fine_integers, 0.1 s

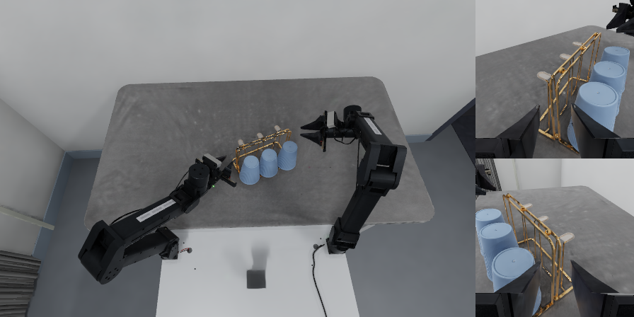R 396 -212 176, 21 92 -32, 97 -23 0, 30. L 280 80 175, 75 -57 -33, -60 -80 0, 32. Camera -150 48 982, 48 0 -88, -3 -100 -1
39596,-21199,17645,-16373,-13002,-11741,2985,27992,8000,17504,21771,-7280,15488,3153

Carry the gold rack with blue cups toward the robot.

39538,-21168,17726,-16369,-12931,-11712,3064,28014,7920,17705,21761,-7254,15496,3188
